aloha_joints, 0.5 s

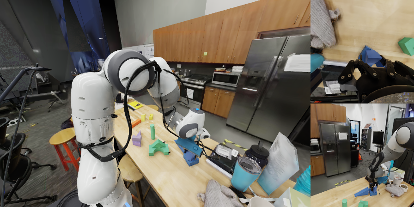R joints -33 11 0 -142 1 154 -22, 401 -258 71, 0 0 -100, 20 98 0, 66. Camera -103 -315 688, 77 47 -44, 50 -86 -5
[-0.572, 0.201, 0.001, -2.471, 0.022, 2.691, -0.390, 0.75]

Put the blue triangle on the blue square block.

[-0.570, -0.025, -0.002, -2.473, 0.015, 2.462, -0.374, 0.75]
